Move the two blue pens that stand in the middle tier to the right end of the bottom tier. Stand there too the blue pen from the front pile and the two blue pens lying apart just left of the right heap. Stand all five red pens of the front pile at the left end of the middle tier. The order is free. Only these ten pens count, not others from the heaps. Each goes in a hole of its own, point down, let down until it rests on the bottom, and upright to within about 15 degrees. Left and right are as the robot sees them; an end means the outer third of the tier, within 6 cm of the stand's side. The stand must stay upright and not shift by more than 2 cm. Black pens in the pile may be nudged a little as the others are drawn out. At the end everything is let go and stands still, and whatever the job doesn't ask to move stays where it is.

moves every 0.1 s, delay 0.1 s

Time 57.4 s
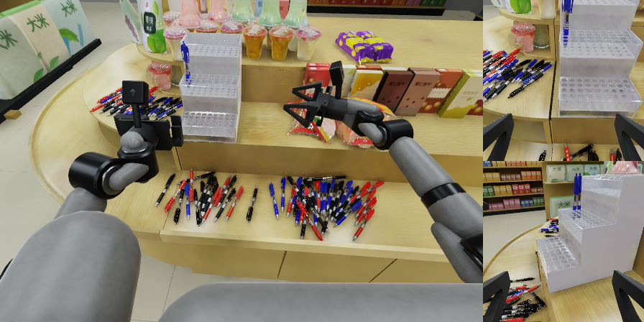C546 R533585391408500539539501592089e593584283 L454586370506525597600499494090e431596248

B518492502
B517492502
B517492502
B517492502
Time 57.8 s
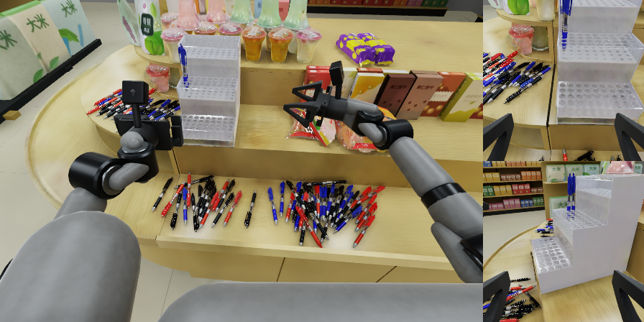C545 R530583393407500538538501593089e592582284 L452583370505525597600499495090e430594247

B518492503
B513494502
B509496501
hold
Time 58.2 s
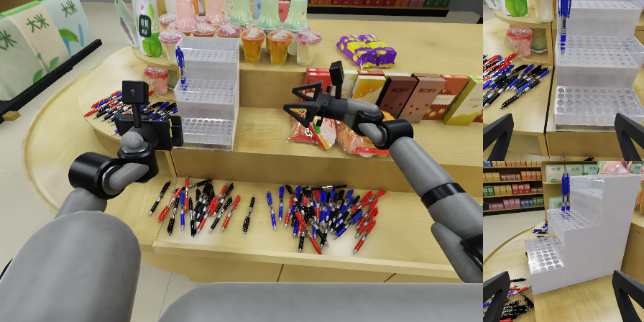C546 R533585389408500539538501592089e593584280 L454585368505525597600499495090e431596245

hold
hold
hold
hold
L500498505499500500460
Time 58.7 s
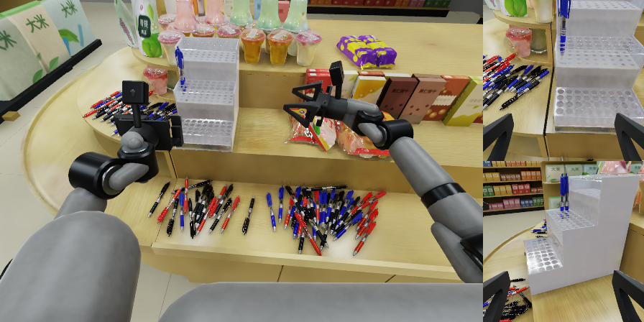C546 R533585389408500539539501592089e593584280 L454585367505525597600499495090e431596245

L500497511498500500460
L499493524495500501460e512503531
L499489533493500501476e515500544
L501487523498500499492
